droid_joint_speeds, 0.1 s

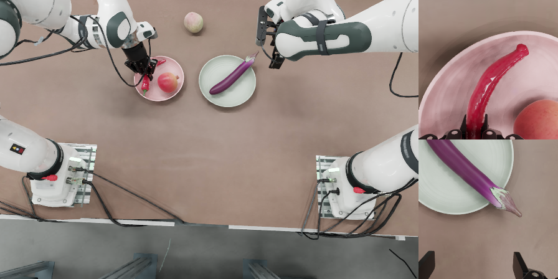R joints 33 -1 4 -141 6 144 -54, 391 -226 152, 1 10 -100, 100 -8 0, 89. L joints -20 19 -11 -136 -26 141 1, 357 238 27, -28 -20 -94, -15 -96 25, 17. Camera -178 -19 1064, 27 1 -96, 4 -100 1

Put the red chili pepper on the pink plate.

[0.00, 0.06, 0.00, 0.07, -0.03, -0.02, 0.02, 0.00, 0.00, -0.01, 0.00, 0.00, 0.00, -0.01, -0.01, 1.00]
